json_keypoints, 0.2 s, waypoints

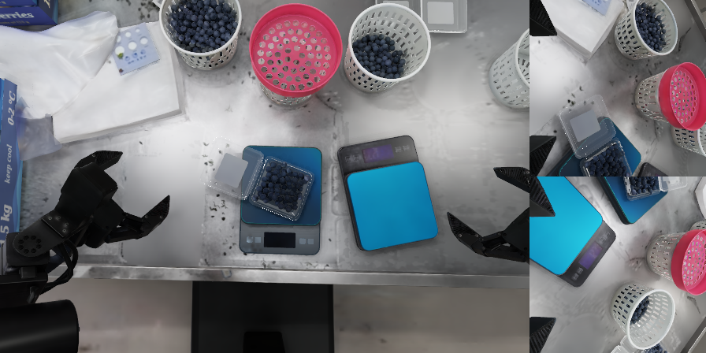R 352 -347 227, 53 33 -78, 71 -68 20, 103. L 368 220 234, 52 -35 -78, -66 -74 -12, 103. Camera 297 23 878, 11 -1 -99, 2 -100 2
{"right": {"points": [288.6, -386.2, 321.1, 308.7, -305.4, 215.0, 396.1, -388.5, 239.6]}, "left": {"points": [305.5, 261.3, 327.2, 327.7, 174.3, 226.6, 409.0, 265.4, 241.0]}}

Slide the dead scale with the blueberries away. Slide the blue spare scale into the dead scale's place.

{"right": {"points": [291.8, -388.9, 307.7, 300.0, -313.1, 196.5, 395.2, -387.0, 221.1]}, "left": {"points": [313.1, 240.6, 321.8, 324.9, 157.1, 216.6, 414.4, 239.8, 232.8]}}
